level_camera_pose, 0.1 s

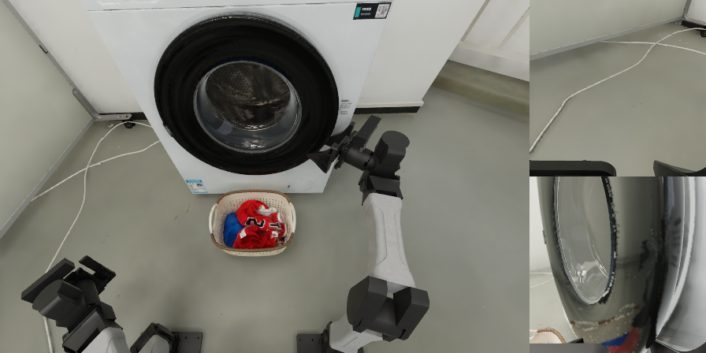R 146 466 447, -78 0 62, 62 -1 78, 73. L -536 667 126, -73 40 55, 60 -1 80, 73. Camera 844, -2 80 60, 100 3 0
R536617362422500562562499578073 L366667281427540555560499580073

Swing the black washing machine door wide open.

R533618351418501558558503582073 L363672273419538545549499587073
